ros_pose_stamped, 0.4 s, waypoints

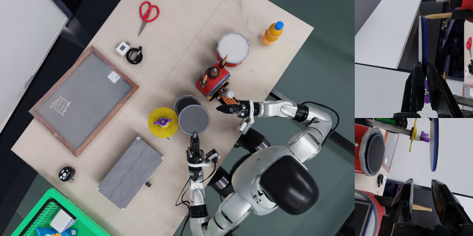R 257 -48 190, 66 75 -1, -19 17 97, 26. L 248 80 188, 73 -61 31, 29 -14 -95, 6. Camera 257 149 1194, 7 -6 -100, -66 -75 0
right_pose: {position: {x: 0.2572, y: -0.0480, z: 0.1904}, orientation: {x: 0.161, y: 0.691, z: 0.622, w: 0.332}}
right_gripper: {position: 0.0259}
left_pose: {position: {x: 0.2481, y: 0.0801, z: 0.1883}, orientation: {x: -0.230, y: 0.539, z: -0.720, w: 0.371}}
left_gripper: {position: 0.0058}

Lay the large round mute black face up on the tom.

right_pose: {position: {x: 0.2572, y: -0.0479, z: 0.1906}, orientation: {x: 0.160, y: 0.690, z: 0.622, w: 0.333}}
right_gripper: {position: 0.0260}
left_pose: {position: {x: 0.2812, y: 0.0503, z: 0.1767}, orientation: {x: -0.250, y: 0.559, z: -0.719, w: 0.328}}
left_gripper: {position: 0.0000}
